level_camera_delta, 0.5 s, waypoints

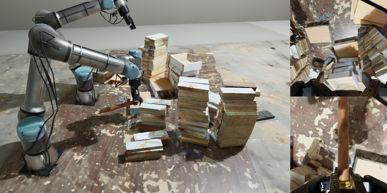R -63 700 1115, -2 99 -16, -27 15 95, 25. L -79 346 1540, 50 84 -22, 11 19 98, 87. Camera 819, 0 51 86, 100 0 0

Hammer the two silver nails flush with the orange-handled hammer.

R501496500500500500475 L500499501
